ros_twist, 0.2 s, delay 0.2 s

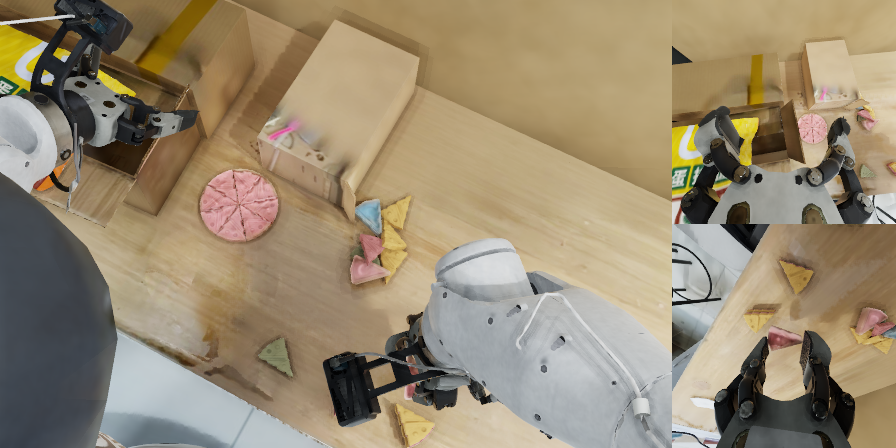R 346 -148 80, -14 14 -98, 71 70 0, 45. L 465 253 215, 82 -10 -56, -12 -99 0, 120. Camera 154 -152 965, 33 18 -93, 48 -88 0

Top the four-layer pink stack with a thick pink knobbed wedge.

right_twist: {linear: {x: -0.026, y: -0.006, z: -0.006}, angular: {x: 0.02, y: -0.01, z: 0.42}}
right_gripper: {position: 0.034}
left_twist: {linear: {x: 0.000, y: 0.000, z: 0.000}, angular: {x: 0.00, y: 0.00, z: 0.00}}
left_gripper: {position: 0.120}
